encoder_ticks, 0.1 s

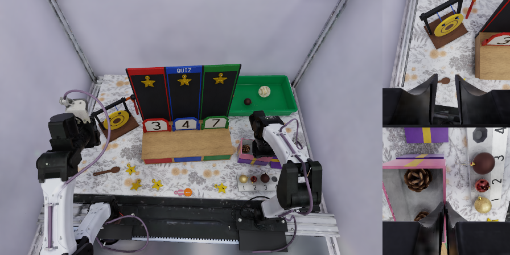R joints 7 89 65 -71 22 104, 251 -303 102, -4 -38 -93, -100 10 0, 3. L joints 6 49 71 -58 -1 -1, 226 338 304, 81 12 -58, 14 -99 -1, 28. Camera -148 -20 999, 51 1 -86, 4 -100 1
2126,3066,2786,1236,2294,3230,3,2121,2601,2855,1388,2036,2040,28

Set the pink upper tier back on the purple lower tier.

2117,3060,2778,1255,2290,3209,0,2121,2601,2855,1388,2036,2040,28
